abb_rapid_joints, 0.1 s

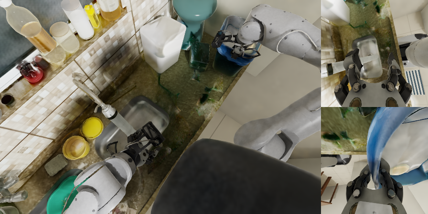R joints 121 -40 -132 -98 15 -21 67, 233 -634 193, 2 -18 -98, 15 -97 19, 9. L joints 3 -52 -30 -122 0 -22 -66, 288 -49 280, 0 -70 -71, -96 18 -19, 76. Camera 209 -5 869, 21 -26 -94, -79 -61 0
T_ROB_R: MoveAbsJ [120.7,-39.8,-131.6,-97.9,14.9,-21.4,67.3], vmax, fine, tool0;
T_ROB_R: g_MoveTo 9.4;
T_ROB_L: MoveAbsJ [3.1,-51.9,-29.9,-122.2,0.3,-22.0,-65.8], vmax, fine, tool0;
T_ROB_L: g_MoveTo 76.0;

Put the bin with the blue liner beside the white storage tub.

T_ROB_R: MoveAbsJ [120.9,-40.3,-131.1,-97.8,14.6,-21.1,67.2], vmax, fine, tool0;
T_ROB_R: g_MoveTo 0.0;
T_ROB_L: g_MoveTo 75.5;
